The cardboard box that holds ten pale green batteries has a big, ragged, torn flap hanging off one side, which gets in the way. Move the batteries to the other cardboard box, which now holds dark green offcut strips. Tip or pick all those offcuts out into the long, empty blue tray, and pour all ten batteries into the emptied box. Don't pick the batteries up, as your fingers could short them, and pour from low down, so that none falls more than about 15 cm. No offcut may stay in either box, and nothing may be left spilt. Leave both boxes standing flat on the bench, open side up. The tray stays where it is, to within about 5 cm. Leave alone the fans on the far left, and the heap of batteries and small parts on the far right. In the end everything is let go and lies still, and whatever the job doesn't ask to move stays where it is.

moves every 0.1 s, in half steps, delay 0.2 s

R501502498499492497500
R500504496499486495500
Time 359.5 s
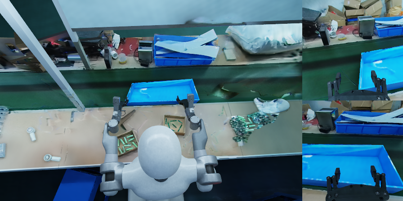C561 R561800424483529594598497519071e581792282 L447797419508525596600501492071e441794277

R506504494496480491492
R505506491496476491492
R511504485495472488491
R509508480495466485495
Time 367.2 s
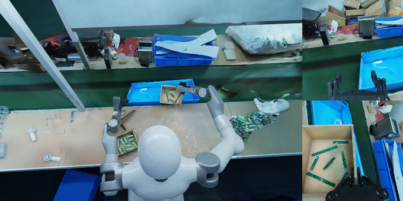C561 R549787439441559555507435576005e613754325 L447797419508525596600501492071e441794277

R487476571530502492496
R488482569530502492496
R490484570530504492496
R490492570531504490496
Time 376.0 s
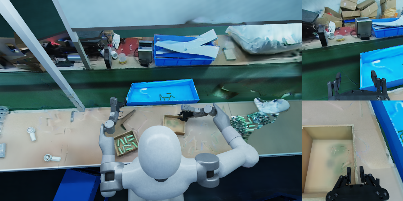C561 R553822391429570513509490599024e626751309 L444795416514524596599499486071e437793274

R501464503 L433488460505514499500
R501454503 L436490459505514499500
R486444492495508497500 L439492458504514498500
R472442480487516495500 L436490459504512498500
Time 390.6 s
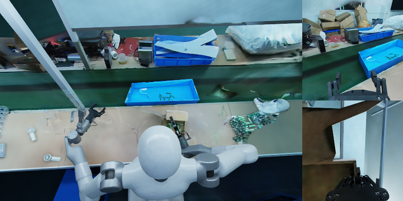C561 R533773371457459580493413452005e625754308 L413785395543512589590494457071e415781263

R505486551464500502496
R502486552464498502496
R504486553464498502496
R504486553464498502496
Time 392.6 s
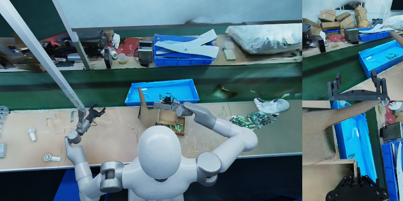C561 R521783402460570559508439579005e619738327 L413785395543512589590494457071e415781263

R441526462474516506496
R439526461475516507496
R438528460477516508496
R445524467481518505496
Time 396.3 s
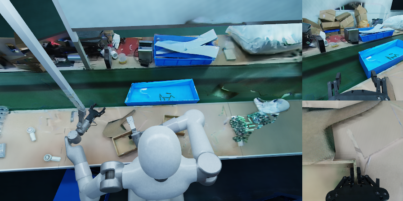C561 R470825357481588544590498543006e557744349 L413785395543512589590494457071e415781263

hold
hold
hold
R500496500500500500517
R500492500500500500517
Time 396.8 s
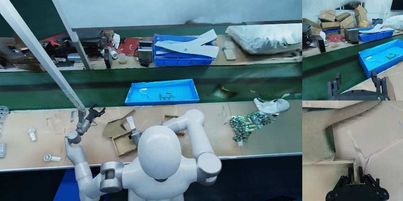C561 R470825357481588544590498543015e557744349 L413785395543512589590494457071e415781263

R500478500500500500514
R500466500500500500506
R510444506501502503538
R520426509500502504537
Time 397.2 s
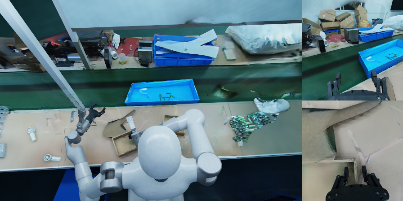C561 R470822357481588543590498544033e558743350 L413785395543512589590494457071e415781263

R539438516502504508525
R555458520503506511508
R568472518501508510500e578466505
R566472517501508510500e578462501
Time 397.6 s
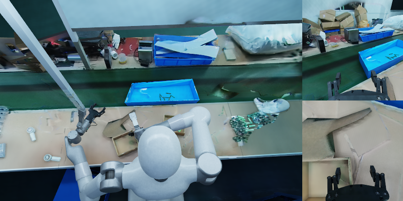C561 R475810358478587544591502542069e565737352 L413785395543512589590494457071e415781263

R541484512501504505500
R536488509501504505500
R540486507500504507500
R545486510500506507500e551472492
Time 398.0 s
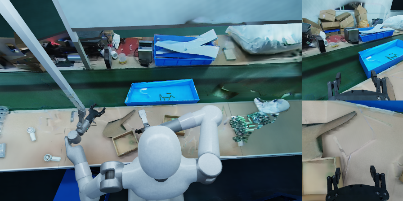C561 R486806361475585545592507538069e578732352 L413785395543512589590494457071e415781263

R527490506e524472498
R522490506503502502500
R520488502502502504500
R521490503500504504500
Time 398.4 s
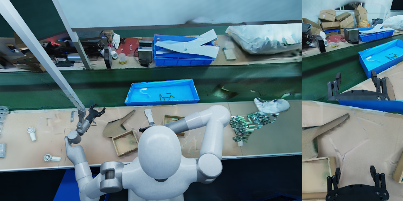C561 R493804362472584547593511535069e586728350 L413785395543512589590494457070e415781263

R516490504
R513490505
R512490502501502503500e514482496
R514492503e516482496
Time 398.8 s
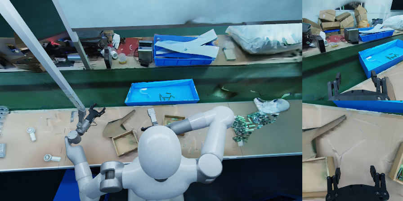C561 R496802362471583547593513534069e591727349 L413785395543512589590494457070e415781263

R516492504501502503500
R511496501
R504498500
hold
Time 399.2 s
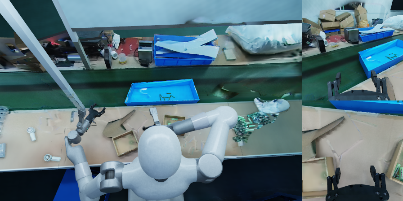C561 R499800363470583548593515532069e594725348 L413785395543512589590494457070e415781263

hold
hold
hold
hold
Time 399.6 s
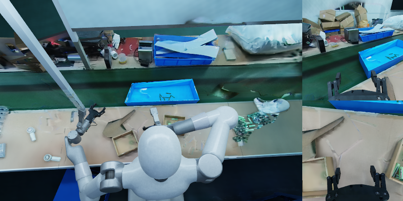C561 R499800362470583548593515532069e594725348 L413785395543512589590494457070e415781263

hold
hold
hold
hold
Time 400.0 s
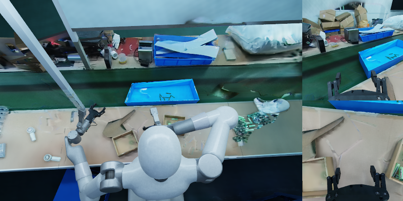C561 R499800363470583548593515532069e594725348 L413785395543512589590494457070e415781263

hold
hold
hold
hold
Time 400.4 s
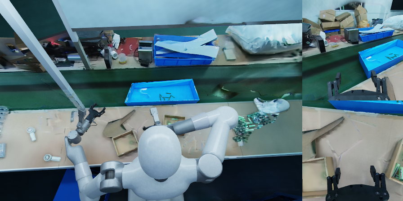C561 R499800363470583548593515532069e594725348 L413785395543512589590494457070e415781263

done
